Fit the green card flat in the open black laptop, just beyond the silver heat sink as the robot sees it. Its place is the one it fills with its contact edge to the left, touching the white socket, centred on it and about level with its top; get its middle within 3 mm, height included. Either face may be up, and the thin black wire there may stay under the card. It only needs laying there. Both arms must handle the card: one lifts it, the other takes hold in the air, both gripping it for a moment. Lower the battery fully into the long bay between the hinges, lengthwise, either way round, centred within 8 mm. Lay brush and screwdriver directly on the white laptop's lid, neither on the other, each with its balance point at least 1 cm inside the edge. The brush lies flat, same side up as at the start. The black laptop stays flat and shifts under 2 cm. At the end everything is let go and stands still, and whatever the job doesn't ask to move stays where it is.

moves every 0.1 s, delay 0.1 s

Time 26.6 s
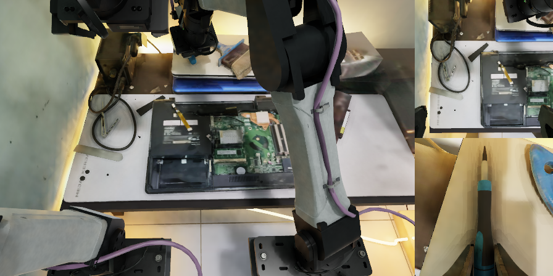C557 R490624394482593533595507531019 L472570340501587549600497504090

R500500501500500500524
R500498501
R499472501
R499449501
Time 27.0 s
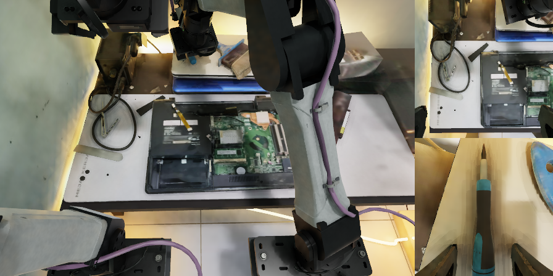C557 R490625394482593533595507531045 L472570340501587549600497504090

R513440495501503501500
R529446484499507500500
R544469471496509499509
R551477471497512499509
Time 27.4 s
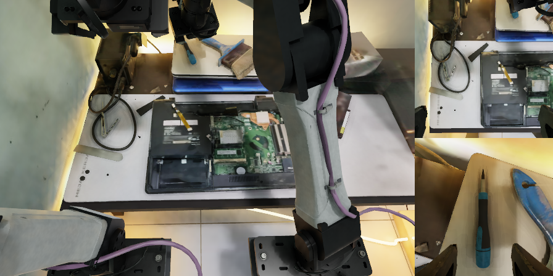C557 R492612394482592535595507530047 L472570340501587549600497504090

R551482475499512500505
R547486479501512501506
R543487481503512502506
R540487483504512502500
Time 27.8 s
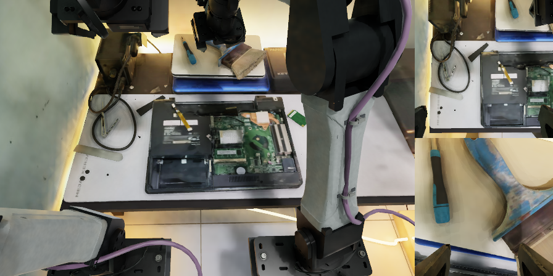C557 R507612385488594532598506519058 L472570340501587549600497504090

R540486485505513502505
R541487486506513502505
R541488486505513502500
R542490486505513502506
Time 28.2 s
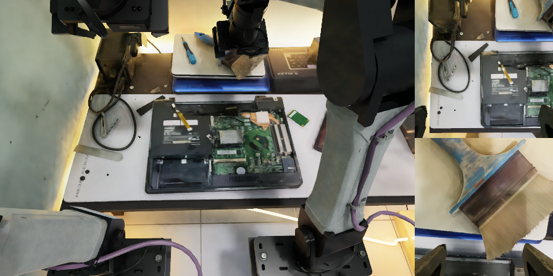C557 R520613379492594533600505507063 L472570340501587549600497504090

R542491486505513502506
R540493484505512501500
R541493484505512501505
R541494484505512501505
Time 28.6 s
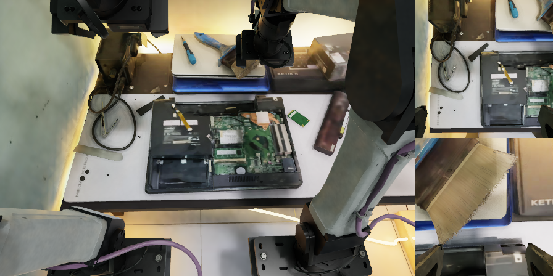C557 R533615374497594534600505495070 L472570340501587549600497504090

R540494485505512501500
R540495484504513501500
R540496484504512501500
R539497484504512501500
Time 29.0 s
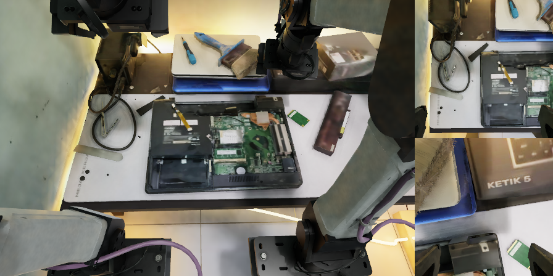C557 R546617368501594535598505483073 L472570340501587549600497504090

R540499484504512501500
R539500484504511501500
R538500484504510500500
R537500484504509500500
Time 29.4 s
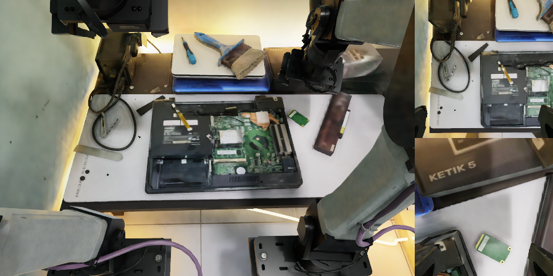C557 R560620363506594534595505469073 L472570340501587549600497504090

R536500485505508500500
R534500487505507501500
R523497491504505501500
R517497495504503501500
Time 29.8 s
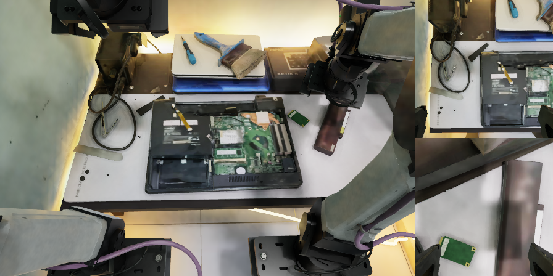C557 R573624357511594533591504458073 L472570340501587549600497504090

R513498496504502501500
R515501495504503501500
R514501494503503501500
R510500496503502501500
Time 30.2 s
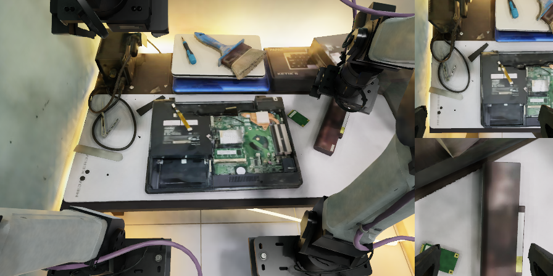C557 R578625356512593534589505454073 L472570340501587549600497504090

R508500497
R506501497
R506502496501501501500
R506503495
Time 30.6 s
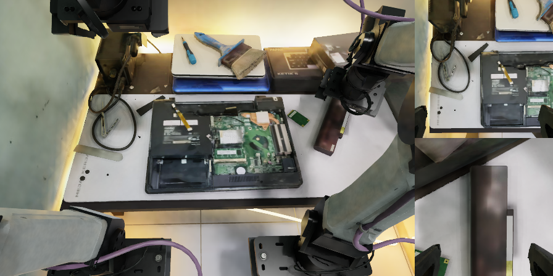C557 R581625355514592536588505453073 L472570340501587549600497504090

R505504495
R504503495
R501502496
R499501497
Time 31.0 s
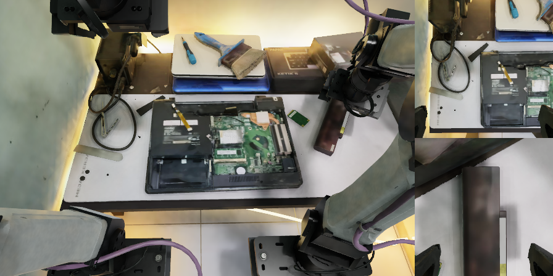C557 R583626355514592535587505452073 L472570340501587549600497504090

R498501497
R498501497
R498501496
R499500497
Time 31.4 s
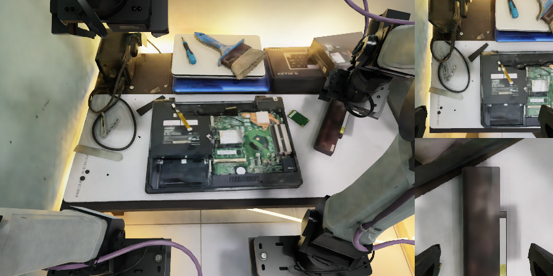C557 R583626355514592536588505452073 L472570340501587549600497504090

R500499498
R500497500
R499497500
R500498500
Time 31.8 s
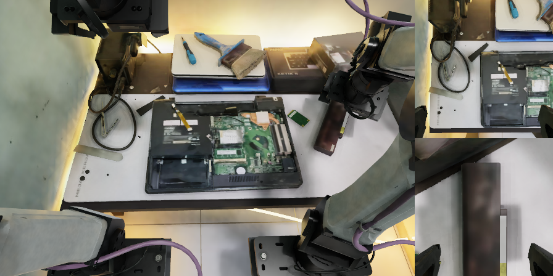C557 R583627354513593535588506452073 L472570340501587549600497504090

R500497500
R500497500
R500498500
R500498500
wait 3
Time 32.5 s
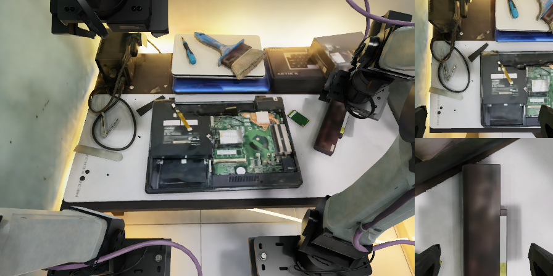C557 R583626354513592536588507452073 L472570340501587549600497504090

hold
R502509503
R504516506
R505522508
R505524508
R504522507
R505517508
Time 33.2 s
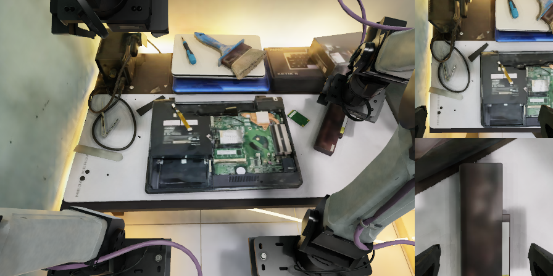C557 R584631356512593535588506452073 L472570340501587549600497504090

R505516508
R504516507
R503516506
R503515505
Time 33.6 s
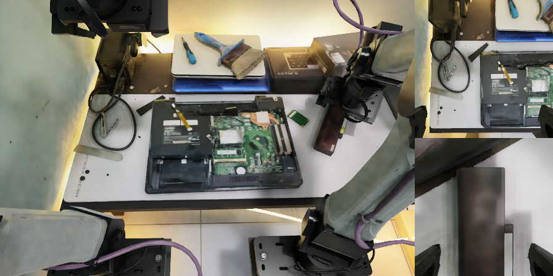C557 R584634357513592536588506452073 L472570340501587549600497504090

R503515505
R503513504
R502511503
R502509502
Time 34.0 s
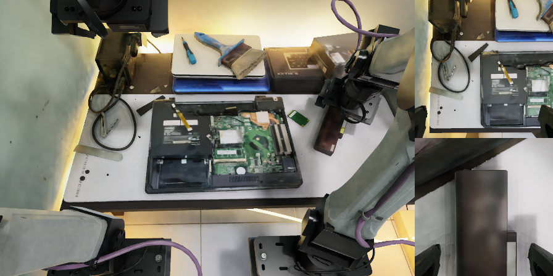C557 R585636358513592536588506452073 L472570340501587549600497504090

R502508502
R501509501
R501509501
R501507500
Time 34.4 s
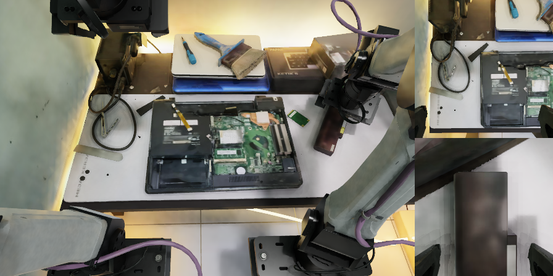C557 R585636359513592536588506452073 L472570340501587549600497504090

R500504500
hold
hold
hold
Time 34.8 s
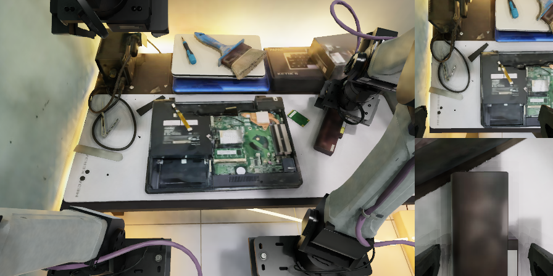C557 R585638359513592536588506452073 L472570340501587549600497504090

hold
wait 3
R500500500500501500460
R500500500500501500460
R500500500500501500460
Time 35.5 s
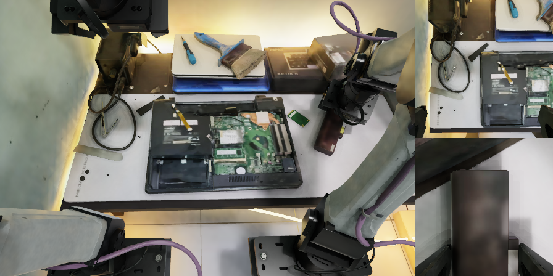C557 R585638359513592536588506452054 L472570340501587549600497504090

R500500500500500500460
R500500500500500500460
R500500500500500500460
R500494499
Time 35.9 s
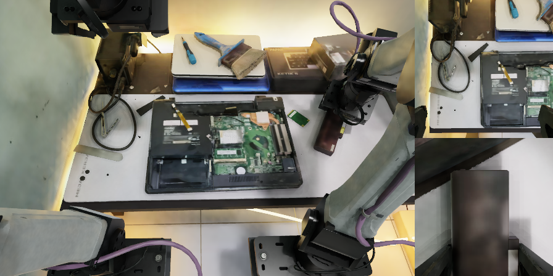C557 R585638359513592536588506452053 L472570340501587549600497504090

R500488499
R500476498
R500463497
R500446496501496500490
R501431498503491499490
R496427501504483498490
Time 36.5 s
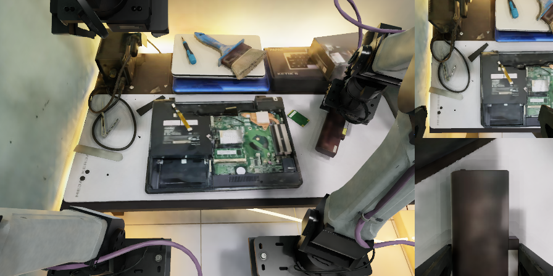C557 R584633355510594531588506453053 L472570340501587549600497504090

R489432499504477497490
R476445497502473498490
R468454496500471498490
R462459499501470498490
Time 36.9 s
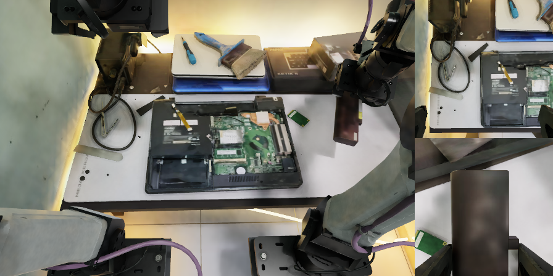C557 R581617354505594534595505470053 L472570340501587549600497504090

R458460504502469498490
R457463507504469499490
R458466508504470499490
R458470508505470499490
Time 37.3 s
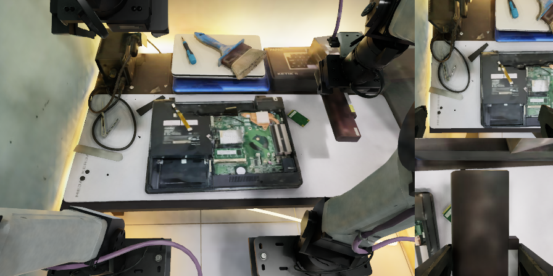C557 R568612353495595529600505499053 L472570340501587549600497504090

R458471508505470499490
R458473509505471499490
R458474510505471499490
R458478511505471500490
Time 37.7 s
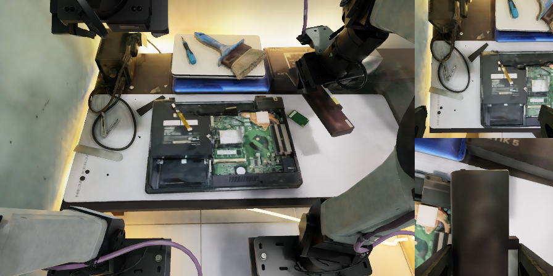C557 R556610353488596525596505528053 L472570340501587549600497504090

R458483510504471500490
R458488510503471501490
R458489510502471501490
R458489511503471501490
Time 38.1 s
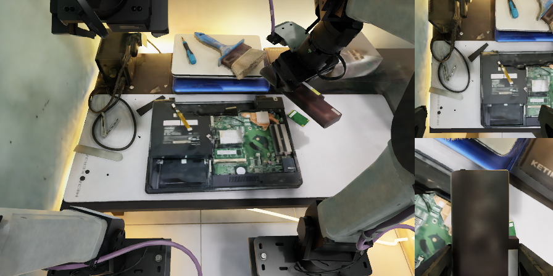C557 R543610354482596520584505553053 L472570340501587549600497504090

R457489511503471501490
R457491510503470501490
R457493509502470502490
R457495509502470502490
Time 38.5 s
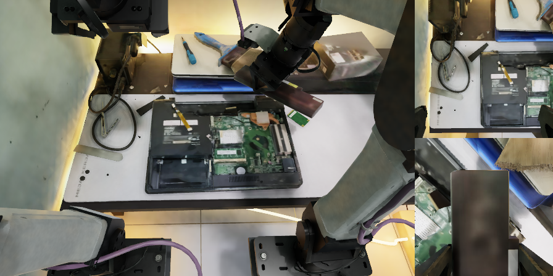C557 R531612356478597513566505575053 L472570340501587549600497504090

R457496509502471502490
R456497508502471502490
R456499508501471503490
R457502508501471503490
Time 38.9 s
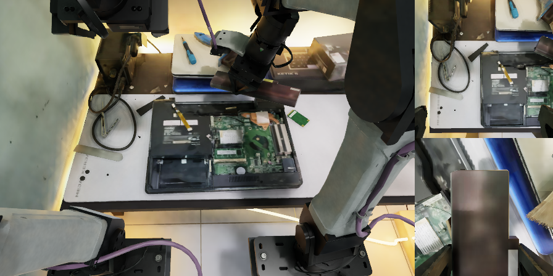C557 R519616358476597504542506591053 L472570340501587549600497504090

R458505507501471503490
R463510505500472503490
R469511503500474503490
R476509502500478503490
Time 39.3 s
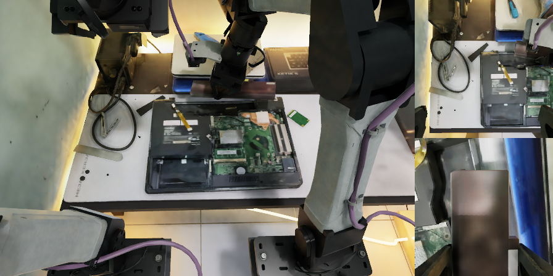C557 R508623360476597496516508598053 L472570340501587549600497504090

R484499501501485503490
R487496502502491504490
R488495503503495504490
R488498503503496504490
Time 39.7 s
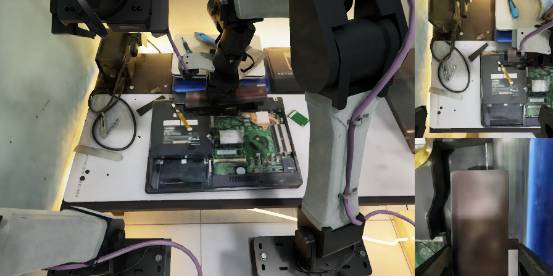C557 R505629360478597491503510599053 L472570340501587549600497504090

R488501500502497504490
R490503497500497503490
R490502496499498503490
R488501497499498503490
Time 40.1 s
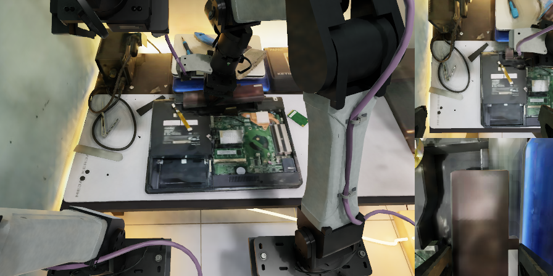C557 R504631361477597493502507600053 L472570340501587549600497504090

R487500496499498503490
R487499496499498503490
R490497496499499503490
R492495496
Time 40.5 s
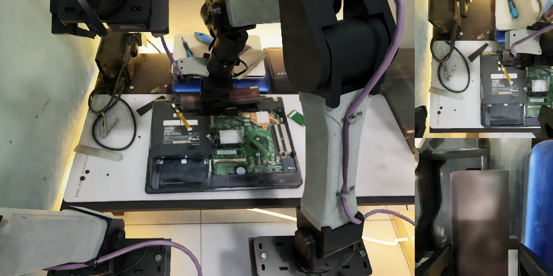C557 R502633361477597493500507600053 L472570340501587549600497504090

R494494496
R494494496
R494494496
R494494496
R494494496
R495494497
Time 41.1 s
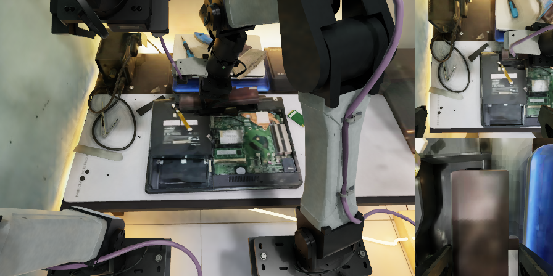C557 R501633361476597493500507600053 L472570340501587549600497504090

R497495498
R500495499
R501496500
R501496500
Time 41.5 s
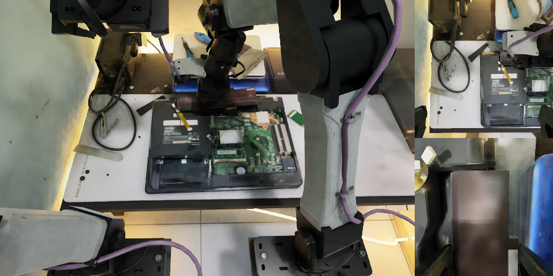C557 R500632360475596492499508600053 L472570340501587549600497504090

R501496500
R501496501
R500496501
R500496502
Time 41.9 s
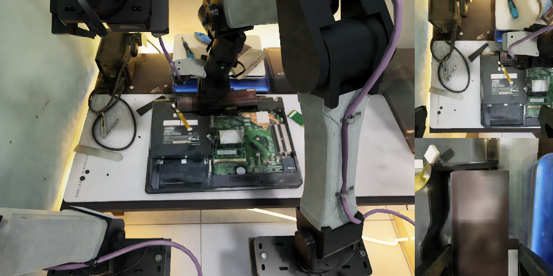C557 R500632360475596491499509600053 L472570340501587549600497504090

R500496502
R500496502
R500497502
R500498501
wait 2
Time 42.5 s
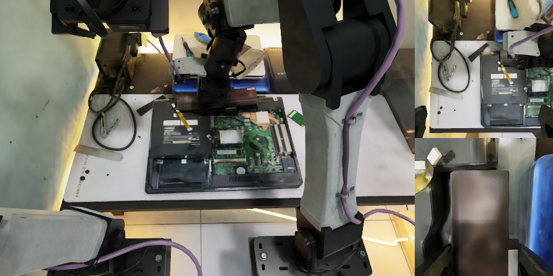C557 R500632360475596492499508600053 L472570340501587549600497504090

hold
R496500500
R492501500
R491502500500500501490
R490504500500500503490
R494506501500500506490
R494508500500500509490
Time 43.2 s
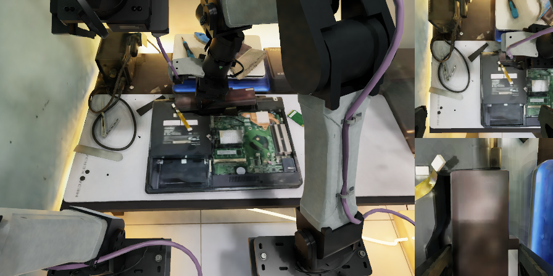C557 R499632359475596492499509600053 L472570340501587549600497504090

R495510498500500512490
R494509497500499514490
R495505497501499512490
R496503495501498509490
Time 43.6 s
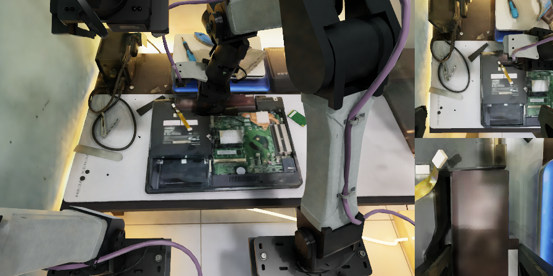C557 R499634358468594491500509600053 L472570340501587549600497504090

R496502494501498506490
R497504494500499504490
R497508493498499504490
R498508493498499503490
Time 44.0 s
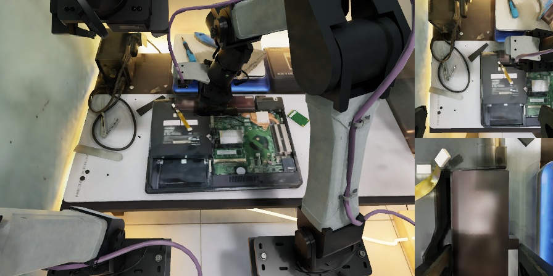C557 R499634358464593494499506600053 L472570340501587549600497504090

R497507493497499503490
R497506493497499503490
R498506493497499503490
R498506493497499503490
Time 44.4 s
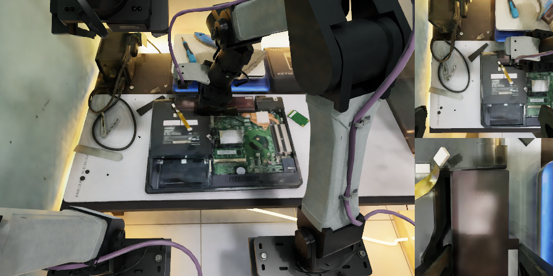C557 R499635358464593495499506600053 L472570340501587549600497504090

R498506493497499503490
R498505493497499502490
R498504493497499501490
R498504494497499501490
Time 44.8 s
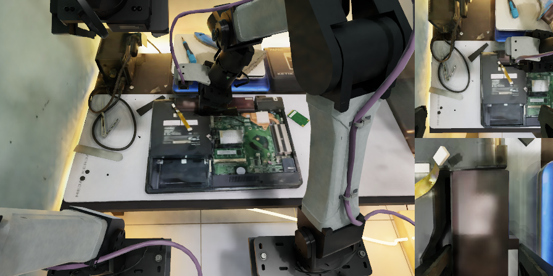C557 R499635358463593495499505600053 L472570340501587549600497504090

R498504494497499501490
R499504494497499501490
R499504495497499501490
R499504495
R499504495
R500504495
R500504495
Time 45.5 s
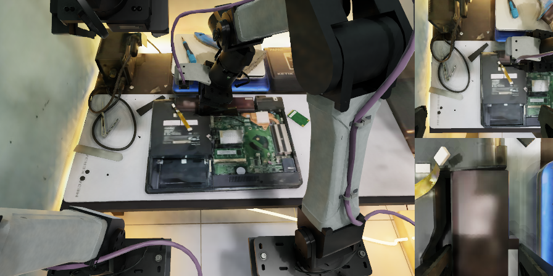C557 R499635358462592494499506600053 L472570340501587549600497504090

R500504495
R500504496
R500504496
R500504496
R500504496
R500504496
R500503496
R500502498498500499514
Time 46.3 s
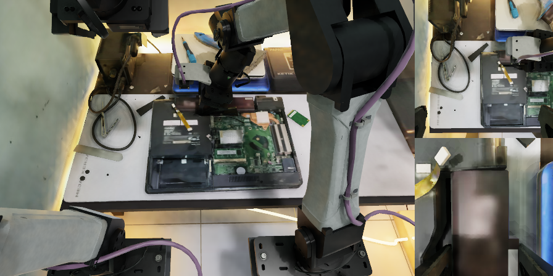C557 R499635358461592494499506600053 L472570340501587549600497504090

R500501500498500499510
R501499501498500499509
R503499502498501497500
R505475503499502496500
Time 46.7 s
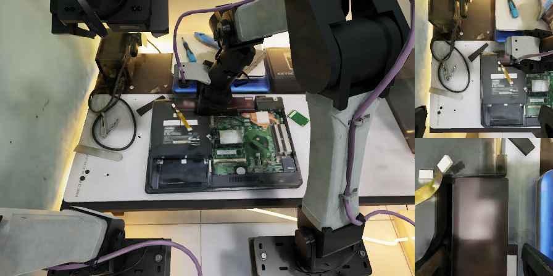C557 R498635358458590493496506600062 L472570340501587549600497504090

R507453503499502495500
R521440502500508494500
R534434502503514494500
R546446504507518493495
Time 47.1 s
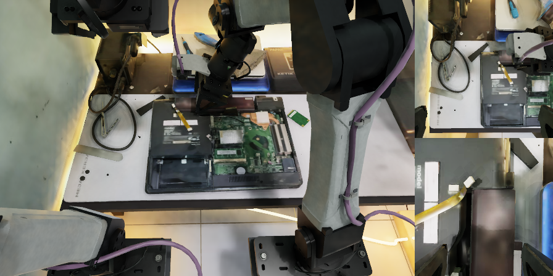C557 R498626355457589485496515599062 L472570340501587549600497504090

R555461511509520493495
R556479510508520492500
R556489510507520492500
R556490511509520491500
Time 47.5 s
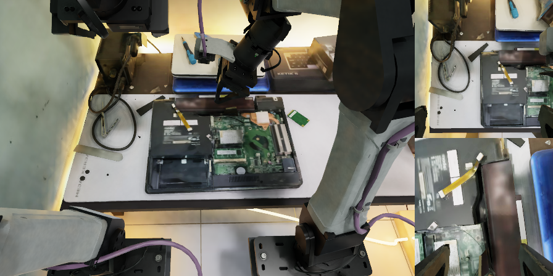C557 R510616352455589490512517598058 L472570340501587549600497504090

R555488513510520491500
R556489515511520491494
R557491516512520490494
R557494515511519490500
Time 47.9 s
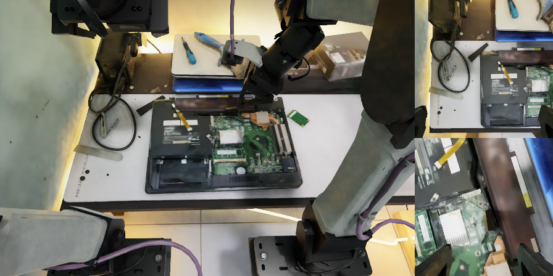C557 R523615349454588495528520594054 L472570340501587549600497504090

R558495516511519489500
R560496517512520489500
R559497516511519488500
R560500515511519488500
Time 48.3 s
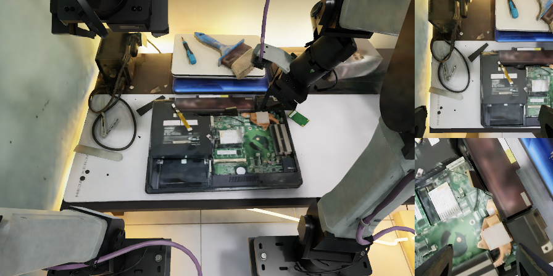C557 R536617347453588502544521587052 L472570340501587549600497504090

R560501516511518487500
R558502515510517487500
R548499516510513487500
R542500517510511486500
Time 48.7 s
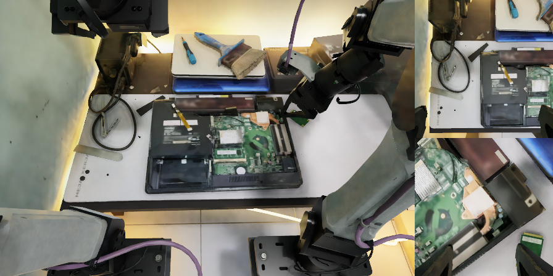C557 R548620345454588509558522579052 L472570340501587549600497504090

R538503517509510486500
R537504517509510486500
R537504517508510486500
R535503517508509486500
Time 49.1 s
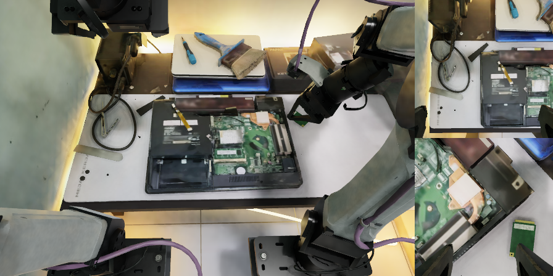C557 R552623345455588513562520576052 L472570340501587549600497504090

R534503517507509486500
R534503516506508486500
R534503516506508487500
R534505515505509487500
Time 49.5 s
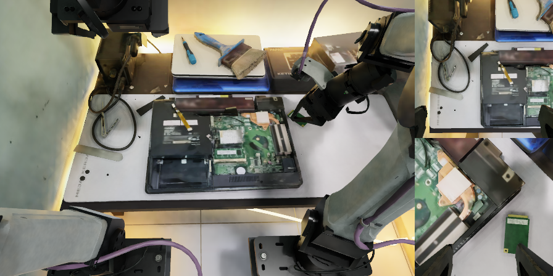C557 R555624346456588516565519574052 L472570340501587549600497504090

R532505514505508487500
R529502514505507487500
R528500514505506487500
R527498514505506487500
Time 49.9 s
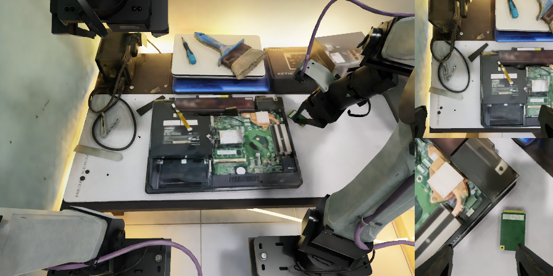C557 R556626346457588517567518572052 L472570340501587549600497504090

R527499514504506487500
R526499513504506487500
R525499512503505487500
R521498510503504488500
